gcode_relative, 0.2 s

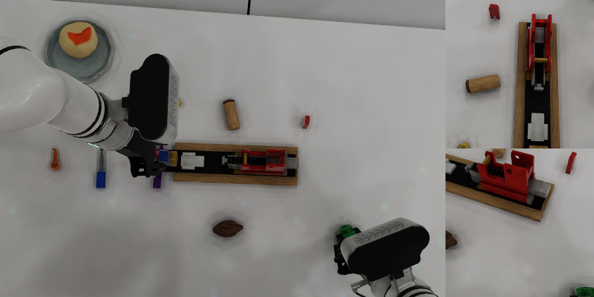R 216 -173 19, 43 19 -88, 40 -92 0, 21. L 324 122 72, 1 -27 -96, -100 -1 0, 30. Camera 159 19 910, 21 1 -98, 5 -100 0

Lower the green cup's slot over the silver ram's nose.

T1 G91 G1 X-0.1 Y-0.1 Z13.7 A0.0 B0.0 C0.0 S11.4
T2 G91 G1 X0.0 Y0.0 Z0.0 A0.0 B0.0 C0.0 S31.4
